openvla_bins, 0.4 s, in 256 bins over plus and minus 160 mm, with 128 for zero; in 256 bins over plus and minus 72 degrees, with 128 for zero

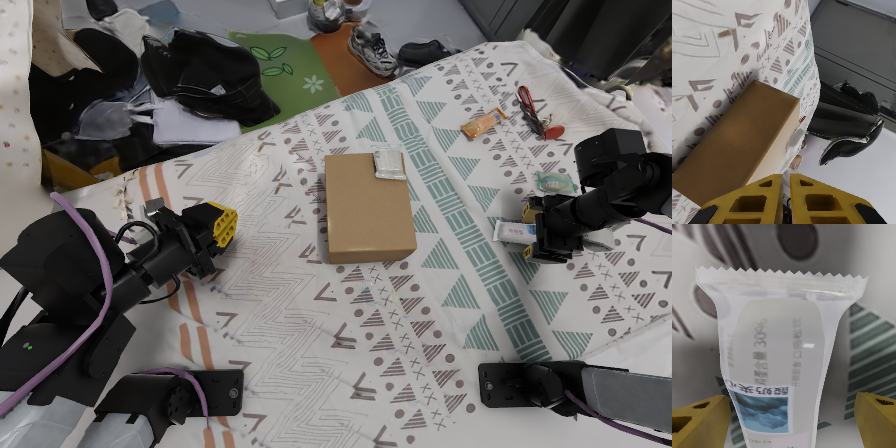R 384 23 544, -2 31 95, -17 94 -30, 63. L -165 -13 420, 55 -54 64, -1 -77 -64, 3. Camera 551, 1 -29 -96

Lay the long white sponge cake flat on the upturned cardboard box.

128 128 128 128 128 128 148 128 128 128 128 128 128 10
